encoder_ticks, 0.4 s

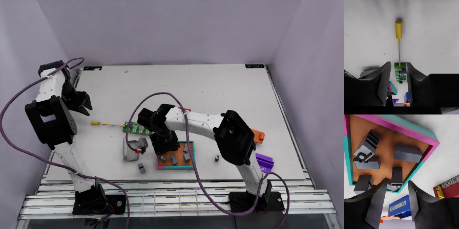R joints 59 121 98 -67 0 -52, 223 15 67, 0 1 -100, 94 35 1, 39. L joints 19 121 109 -78 0 -61, 382 400 116, 1 0 -100, 98 -19 0, 30. Camera -172 7 881, 56 1 -83, -2 -100 -2
2721,3423,3165,1291,2044,1461,39,2263,3423,3291,1160,2048,1359,30

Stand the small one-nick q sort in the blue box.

2722,3424,3156,1298,2045,1458,0,2263,3423,3291,1160,2048,1359,30
